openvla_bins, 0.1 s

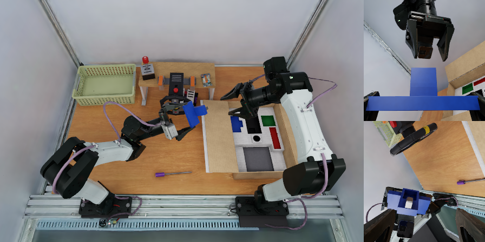R 156 -52 785, -77 20 61, 50 78 37, 60. L 23 -18 788, 94 -33 -9, 34 91 24, 84. Camera 961, 0 -50 -86

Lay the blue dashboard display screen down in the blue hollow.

124 127 124 119 122 132 164 128 128 128 128 128 128 190
